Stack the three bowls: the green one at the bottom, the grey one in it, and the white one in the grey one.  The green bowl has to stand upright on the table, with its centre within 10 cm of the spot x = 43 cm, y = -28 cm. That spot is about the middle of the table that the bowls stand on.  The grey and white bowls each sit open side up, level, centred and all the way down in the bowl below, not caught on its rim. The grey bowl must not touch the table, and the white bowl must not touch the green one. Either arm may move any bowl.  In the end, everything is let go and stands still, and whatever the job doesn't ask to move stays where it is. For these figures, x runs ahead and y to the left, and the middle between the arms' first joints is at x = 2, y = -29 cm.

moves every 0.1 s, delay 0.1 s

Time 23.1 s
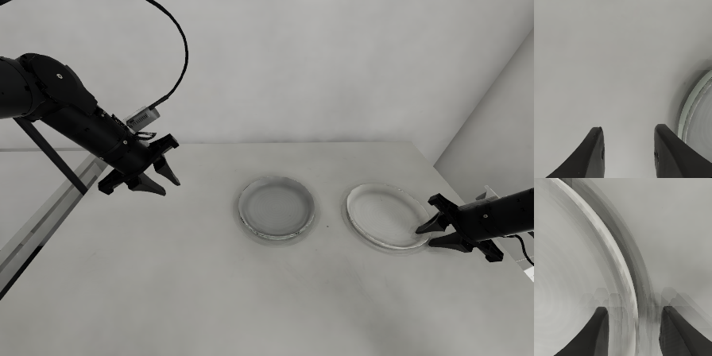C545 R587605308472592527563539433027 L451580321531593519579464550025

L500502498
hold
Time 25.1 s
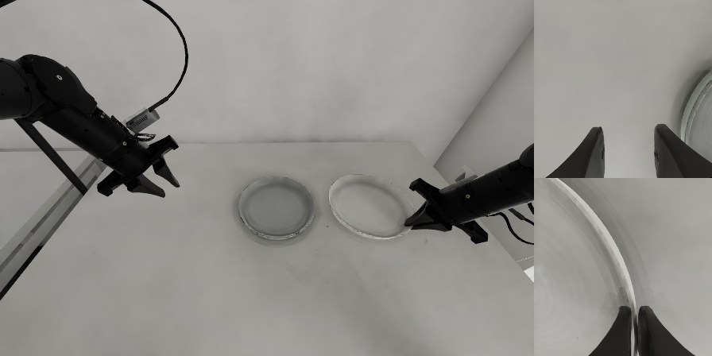C545 R572596311469593521572537442002 L451581320531593518579464550025

R414483523501476501499
R415489523501477501499
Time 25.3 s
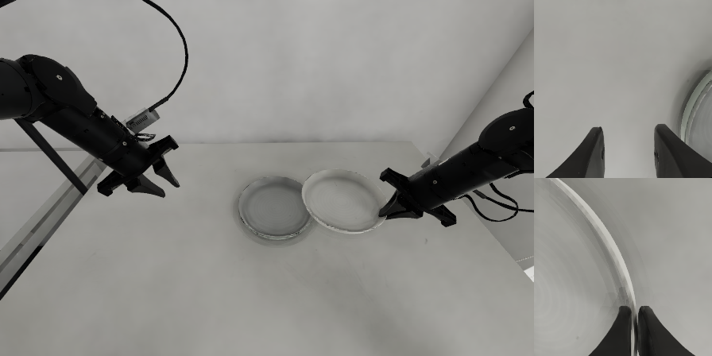C545 R558593315466593516580537454002 L451581320531593518579464550025

R424493521501482501499
R433495519502486502499
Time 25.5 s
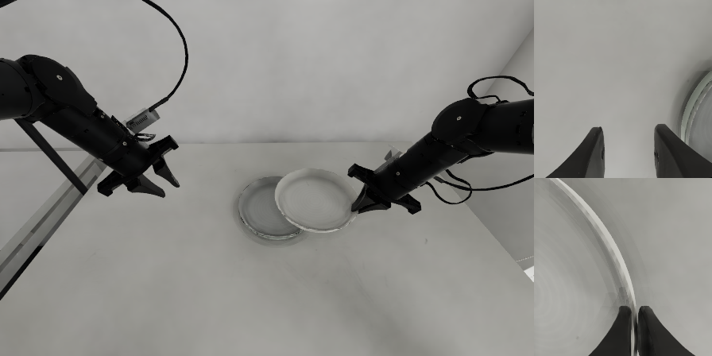C545 R545594319465593511586537466002 L451581320531593518579464550025

R452495514502492502499
R467494511503496502499
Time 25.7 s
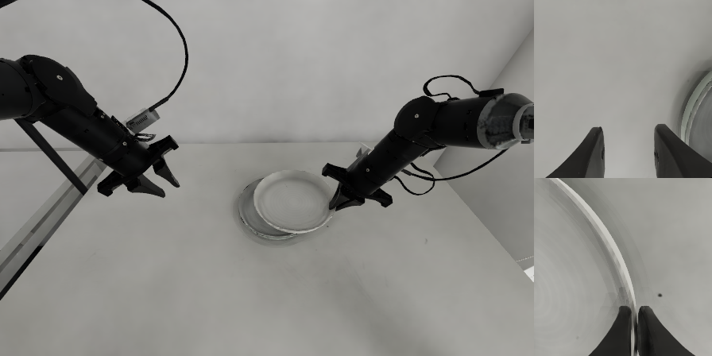C545 R535595321464593507589536473002 L451581320531593518579464550025

R482490508503500502499
R490487507503501502499
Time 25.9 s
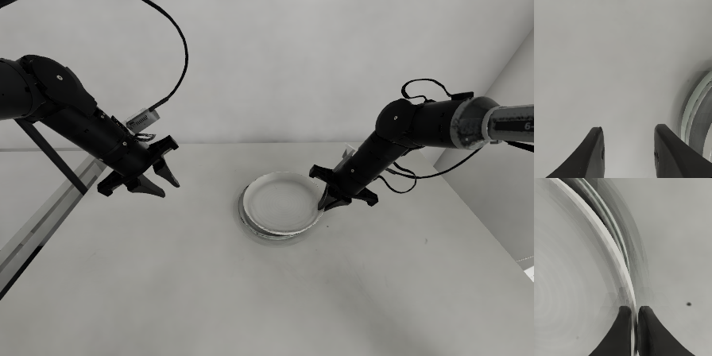C545 R531597322464593505590536475002 L451581320531593518579464550025

R493485506503502502499
R494485505503502502499
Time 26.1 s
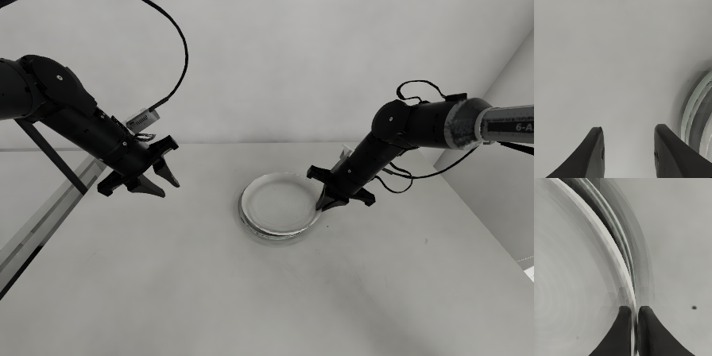C545 R530597322464593505590536475002 L451581320531593518579464550025

R494485505504501502499
R494485505504501503499
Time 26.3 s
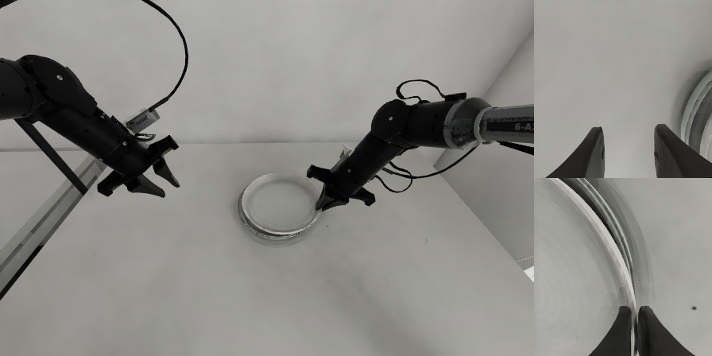C545 R530597322464593505590536475002 L451581320531593518579464550025

R494486504503501502499
R496488503503501502499
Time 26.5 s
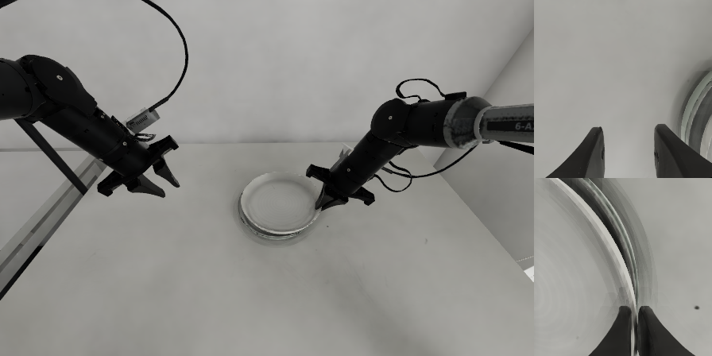C545 R530596322464593505590536475002 L451581320531593518579464550025

R496491502
R498495501
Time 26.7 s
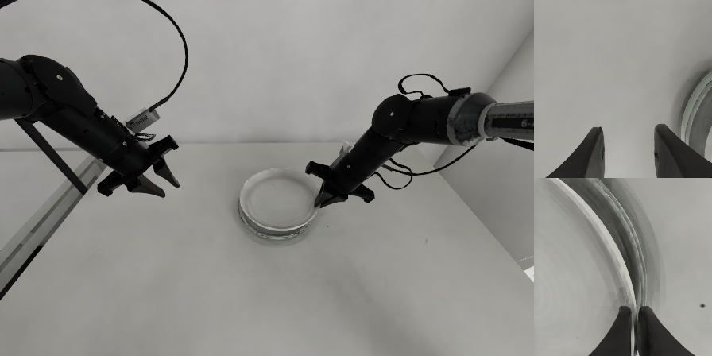C545 R529594323463593507590537475002 L451581320531593518579464550025

hold
hold
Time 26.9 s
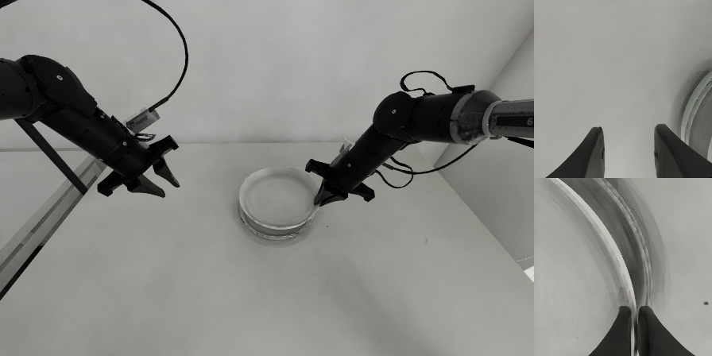C545 R529594323463593507589538475002 L451581320531593518579464550025

hold
hold
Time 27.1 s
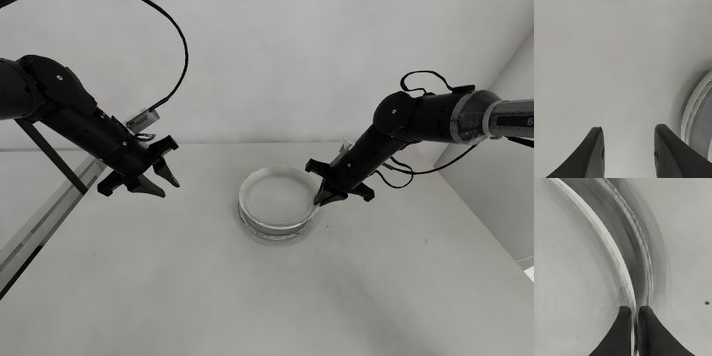C545 R529594323463592508589538475002 L451581320531593518579464550025

R498502502
R496503503
R495509504
R495516504500500499499
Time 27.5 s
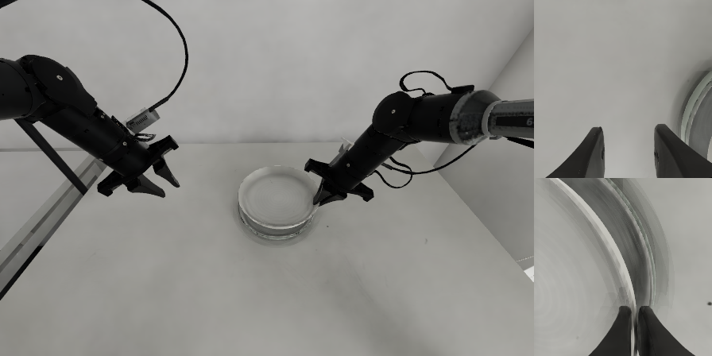C545 R528594323463592508589538476002 L451581320531593518579464550025

R497519504
R499519503
